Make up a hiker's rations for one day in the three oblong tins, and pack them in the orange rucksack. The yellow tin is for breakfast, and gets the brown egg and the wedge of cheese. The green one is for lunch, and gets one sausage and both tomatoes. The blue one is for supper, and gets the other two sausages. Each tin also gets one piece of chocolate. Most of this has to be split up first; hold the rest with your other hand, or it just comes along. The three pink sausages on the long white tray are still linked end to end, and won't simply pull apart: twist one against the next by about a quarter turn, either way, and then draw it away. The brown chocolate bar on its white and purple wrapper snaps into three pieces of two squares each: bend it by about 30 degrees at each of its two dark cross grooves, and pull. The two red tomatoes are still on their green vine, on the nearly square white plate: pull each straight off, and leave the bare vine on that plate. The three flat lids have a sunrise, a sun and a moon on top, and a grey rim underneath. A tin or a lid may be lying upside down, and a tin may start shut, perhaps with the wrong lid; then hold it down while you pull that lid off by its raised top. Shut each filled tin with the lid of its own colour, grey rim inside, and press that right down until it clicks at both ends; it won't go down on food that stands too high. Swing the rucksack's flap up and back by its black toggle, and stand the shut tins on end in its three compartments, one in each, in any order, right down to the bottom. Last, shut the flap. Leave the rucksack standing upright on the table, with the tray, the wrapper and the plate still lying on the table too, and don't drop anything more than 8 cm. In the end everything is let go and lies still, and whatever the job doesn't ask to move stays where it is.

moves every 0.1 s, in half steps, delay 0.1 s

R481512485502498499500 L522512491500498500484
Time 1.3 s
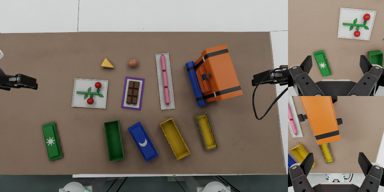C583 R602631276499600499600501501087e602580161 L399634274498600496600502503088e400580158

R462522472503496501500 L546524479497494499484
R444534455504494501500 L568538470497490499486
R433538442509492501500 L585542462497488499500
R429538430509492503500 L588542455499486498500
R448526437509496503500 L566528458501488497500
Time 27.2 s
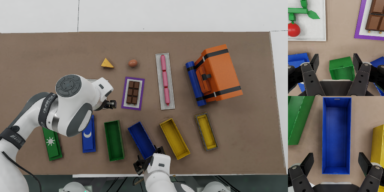C583 R504697208482594529586501551087e594578128 L455693261504599488600496497066e408583166

L561532560509504508500
L566540561509504508500
L569544564511506507500
L577548570513506506500
L563544558510504505500
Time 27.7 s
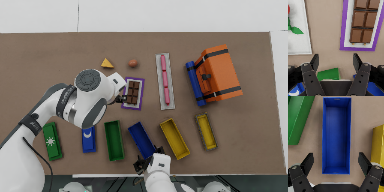C583 R504697208482594529586501551087e594578128 L467696269503600492600496493066e412587174

L562554556510504505500
L555558554510504505500
L553560552511504507500
L551558549509504508500
L541548542509504508500
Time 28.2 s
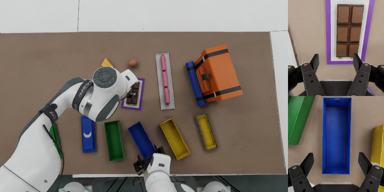C583 R504697208482594529586501551087e594578128 L477702275503600496599496489066e416592182

L533546538508502506500
L526544534508502506500
L520542529508500506500
L517540528509500508500
L517540526507500508500
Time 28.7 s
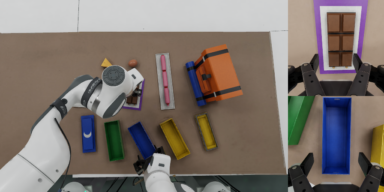C583 R504697208482594529586501551087e594578128 L482706278504600497599496488066e418596186

L517540526507500508500
L517540526508502506500
L514538525508502506500
L511534522508500506500
L509528520507500508500
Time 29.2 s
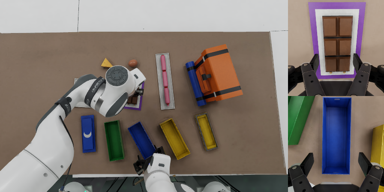C583 R504697208482594529586501551087e594578127 L484709279504600497599496487066e419598188

L506526519507500508500
L506524519507500508500
L506524517507500508500
L505522515506500506500
L504518511
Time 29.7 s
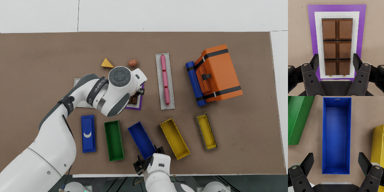C583 R504697208482594529586501551087e594578127 L484711280502600499599498487066e420599189

L501508508
L497500505
L496496501
L497494499
L499496496
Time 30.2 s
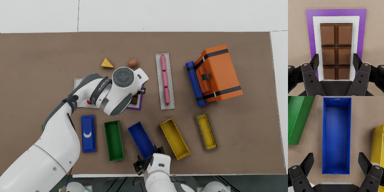C583 R504697208482594529586501551087e594578127 L485713282500600501599500487066e422601190

L499496496
L499496496
L499496496
L499496496
L498496494
L499496496
L498496494
L498498494
L498498494
L498500494
L498500494
L498502494
L498502494
L499500496
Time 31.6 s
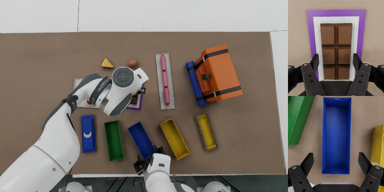C583 R505697208482594529586501551087e594578127 L485712282500600501599500487066e421601190

hold
hold
hold
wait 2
L498500501497500499514
L498500501497500499514
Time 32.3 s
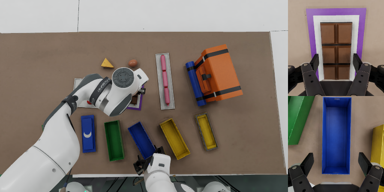C583 R505697208482594529586501551087e594578127 L485712282500600501599500487067e421600190

L500500500497500499513
hold
hold
hold
hold
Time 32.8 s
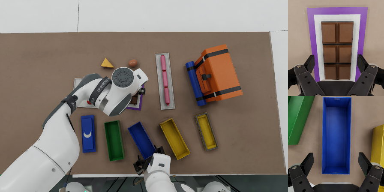C583 R505697208482594529586501551087e594578127 L484712281500600500599500487080e421600190

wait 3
L503502501
L503504501
L504512501
L504518501
L504524499
L506528498
L506532500
L506534500
